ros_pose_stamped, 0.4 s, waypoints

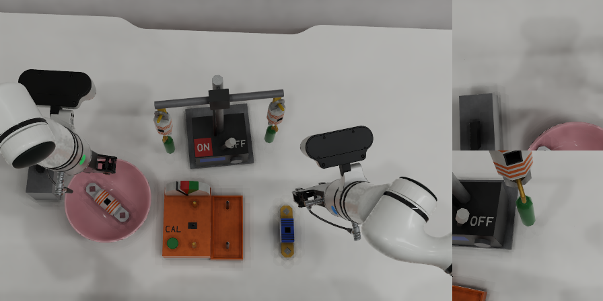R 349 -150 85, 30 18 -94, 29 -95 -10, 36. L 364 210 140, 15 -3 -99, -5 -100 3, 26. Camera 103 -10 1057, 31 1 -95, 3 -100 0
right_pose: {position: {x: 0.3487, y: -0.1498, z: 0.0853}, orientation: {x: -0.974, y: -0.136, z: -0.165, w: 0.072}}
right_gripper: {position: 0.0360}
left_pose: {position: {x: 0.3637, y: 0.2098, z: 0.1397}, orientation: {x: 0.997, y: -0.026, z: 0.078, w: 0.015}}
left_gripper: {position: 0.0263}

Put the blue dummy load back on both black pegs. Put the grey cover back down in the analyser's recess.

right_pose: {position: {x: 0.2784, y: -0.1141, z: 0.0565}, orientation: {x: -1.000, y: -0.014, z: -0.001, w: -0.002}}
right_gripper: {position: 0.0359}
left_pose: {position: {x: 0.3791, y: 0.3246, z: 0.1086}, orientation: {x: 1.000, y: 0.006, z: 0.006, w: -0.001}}
left_gripper: {position: 0.0259}
